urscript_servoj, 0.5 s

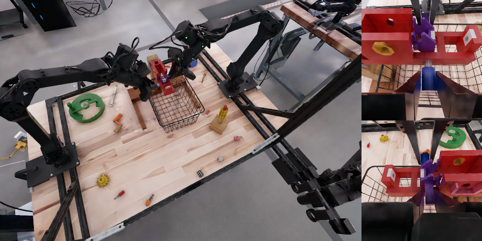R joints -14 69 56 -31 -9 -8, 62 -114 213, 2 72 -69, 100 -4 -1, 11. L joints 10 100 80 -24 9 9, 62 -26 192, -2 -71 -70, -100 4 -2, 18. Camera -445 102 774, 44 -23 -87, -46 -89 1
servoj([-0.2479, 1.1985, 0.9713, -0.5370, -0.1510, -0.1479]) # right
rq_move(221) # right
servoj([0.1828, 1.7476, 1.3983, -0.4251, 0.1503, 0.1654]) # left
rq_move(198) # left

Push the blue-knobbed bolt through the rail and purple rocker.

servoj([-0.0875, 1.1845, 0.9548, -0.5192, 0.1334, -0.1840]) # right
rq_move(255) # right
servoj([0.1831, 1.7483, 1.3955, -0.4210, 0.1502, 0.1662]) # left
rq_move(162) # left
